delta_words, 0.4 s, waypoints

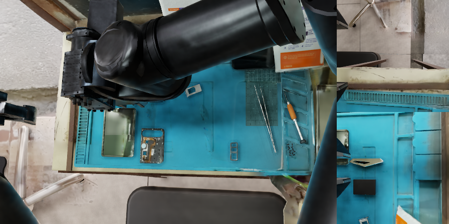R -229 679 162, 0 100 -1, 100 0 -3, 31. L -445 633 128, 0 100 0, 100 0 -4, 77. Camera 726, -22 96 19, 97 23 0

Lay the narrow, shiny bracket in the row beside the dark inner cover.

R left 8 down 2 away 27 tipaway 0 close 1 L right 0 open 1
